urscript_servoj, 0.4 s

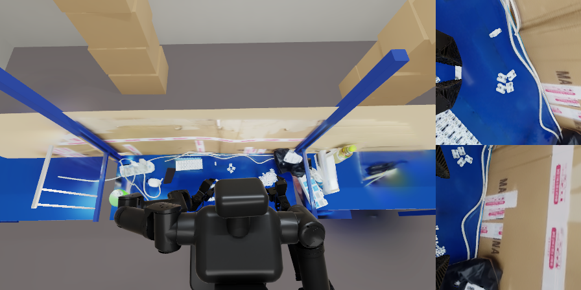R joints 59 -10 -2 -143 -6 25 3, 263 -221 183, 80 13 -59, 15 -99 -1, 95. L joints -23 55 -94 -110 46 -2 34, 261 70 48, 58 -47 -66, -62 -78 2, 19. Camera 15 55 1390, 34 0 -94, -2 -100 -1
servoj([1.0259, -0.1780, -0.0420, -2.4907, -0.1134, 0.4320, 0.0441]) # right
rq_move(0) # right
servoj([-0.4059, 0.9640, -1.6325, -1.9174, 0.8103, -0.0270, 0.5921]) # left
rq_move(205) # left

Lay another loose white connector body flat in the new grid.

servoj([-0.4921, 1.0432, -1.7108, -1.5102, 0.4760, -0.4877, -0.1067]) # left
rq_move(221) # left
